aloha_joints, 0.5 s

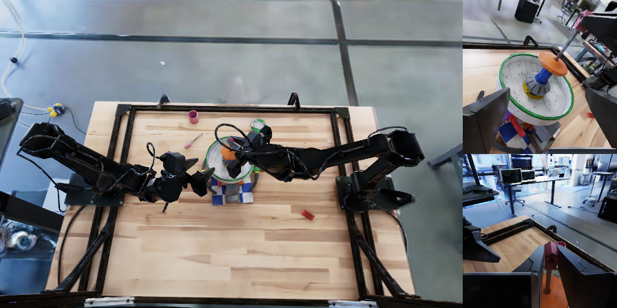R joints 5 91 64 8 42 13, 78 5 279, 61 75 -25, 77 -64 -1, 12. L joints -18 77 45 -3 -54 -58, 21 93 216, 61 -71 -35, -56 -70 45, 79. Camera -314 6 1024, 42 0 -91, 1 -100 1
[-0.316, 1.340, 0.782, -0.047, -0.940, -1.014, 0.99, 0.093, 1.580, 1.115, 0.135, 0.737, 0.233, 0.15]

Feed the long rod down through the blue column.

[-0.316, 1.340, 0.782, -0.047, -0.940, -1.014, 1.00, 0.093, 1.590, 1.087, 0.170, 0.736, 0.233, 0.00]
